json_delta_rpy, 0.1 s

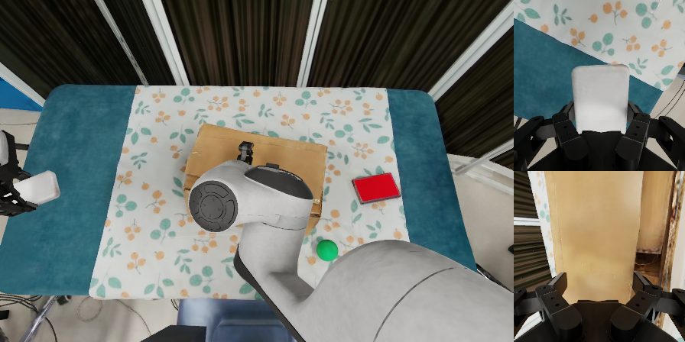R 499 27 203, 49 -7 -87, -86 13 -50, 85. L 414 516 242, -1 0 -100, -90 -43 0, 66. Camera 256 -13 839, 36 2 -93, 4 -100 -1

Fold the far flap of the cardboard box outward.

{"right": {"position": {"x": 3.4, "y": -0.6, "z": 17.0}}, "left": {"grip": 0.30}}
